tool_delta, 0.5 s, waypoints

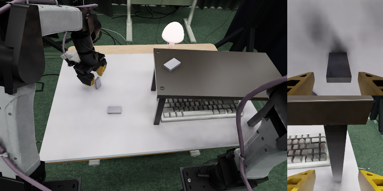R 438 435 267, -1 41 91, 100 0 1, 50. L -157 501 458, 8 100 -3, 42 -1 91, 51. Camera 558, 5 79 61, 100 -6 0

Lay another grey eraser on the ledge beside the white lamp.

R500500500500500500499 L499501511502500500499
